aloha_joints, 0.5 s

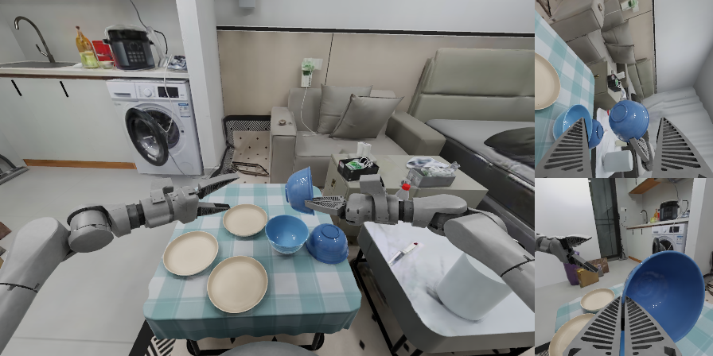R joints -42 -50 -8 -96 41 -18 55, 565 -120 282, 42 87 -26, 89 -45 -9, 1. L joints 50 38 -9 -99 -122 58 12, 569 123 316, 60 -78 -18, -9 -28 96, 119. Base. Camera 44 21 713, 84 -1 -55, 0 -100 2
[0.868, 0.656, -0.154, -1.725, -2.132, 1.005, 0.213, 0.99, -0.742, -0.874, -0.144, -1.679, 0.717, -0.310, 0.967, 0.01, 0.000, 0.000, 0.000]

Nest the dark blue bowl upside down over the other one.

[0.817, 0.588, -0.031, -1.741, -2.050, 1.001, 0.195, 1.00, -1.047, -0.631, -0.057, -1.712, 1.003, -0.215, 0.939, 0.00, 0.000, 0.000, 0.000]
